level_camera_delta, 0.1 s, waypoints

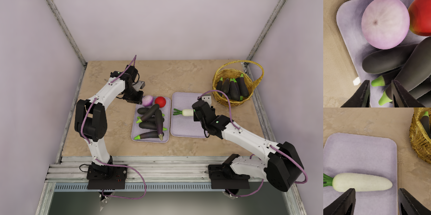R 197 806 451, 5 63 77, 100 -8 0, 48. L -140 842 514, 24 97 8, 92 -20 -33, 27. Camera 954, -1 87 49, 100 1 0

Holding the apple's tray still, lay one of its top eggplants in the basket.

R436493470501505503501 L479503584512476487501
